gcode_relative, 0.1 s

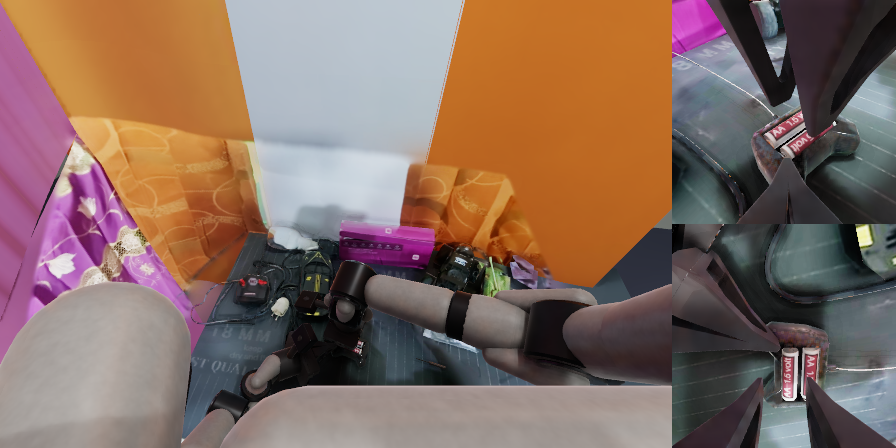R 384 46 78, 3 8 -100, 93 -38 0, 27. L 380 71 38, 43 -85 -30, -89 -45 -2, 0. Base. Camera 64 60 771, 69 0 -72, 0 -100 0

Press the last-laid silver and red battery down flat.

T1 G91 G1 X2.5 Y1.4 Z6.5 A0.2 B-0.3 C0.2 S40.6
